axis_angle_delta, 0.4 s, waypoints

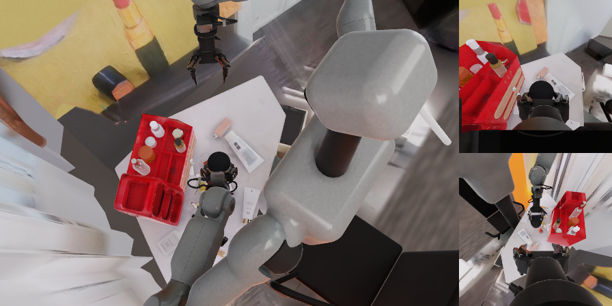R 431 -115 323, -33 39 -86, 76 65 1, 88. L 282 47 116, 40 -51 -77, -79 -61 0, 82. Camera 59 294 1422, 16 -22 -96, -81 -59 0

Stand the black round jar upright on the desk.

right position: -0.4 -9.5 0.4; rotation: -0.04 0.00 -1.00 4.5; gripper: 8.9
left position: 4.5 -14.3 -0.9; rotation: 0.00 0.00 -1.00 21.9; gripper: 4.0
